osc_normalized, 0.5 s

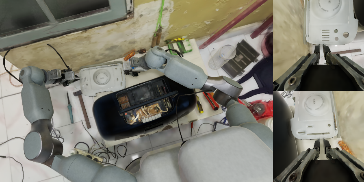R 533 94 69, 20 49 -85, 98 -14 14, 11. L 573 366 67, 12 -50 -86, -98 9 -19, 11. Camera 133 140 1192, 24 -7 -97, -27 -96 0

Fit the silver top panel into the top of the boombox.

[0.051, -0.282, 0.505, 0.000, 0.031, 0.086, 0.79, -0.047, -0.257, 0.514, -0.001, 0.027, 0.083, 0.79]
